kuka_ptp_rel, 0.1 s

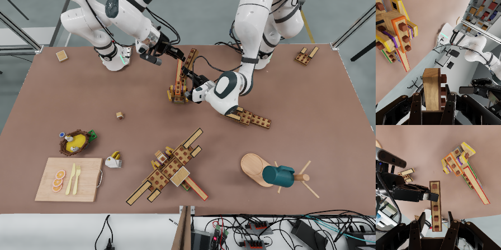R joints 17 -15 35 -133 53 131 57, 249 -23 336, -17 56 -81, -62 -70 -35, 54. L joints -72 34 41 -107 -82 72 16, 265 7 266, -80 -57 -21, 18 -56 81, 44. Camera 827 28 939, -34 -2 -94, 0 100 -2

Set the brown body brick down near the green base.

R: GRIP(53.1)
L: PTP_REL {A1 -0.07, A2 0.01, A3 0.12, A4 0.01, A5 -0.02, A6 -0.08, A7 -0.01}
L: GRIP(3.6)
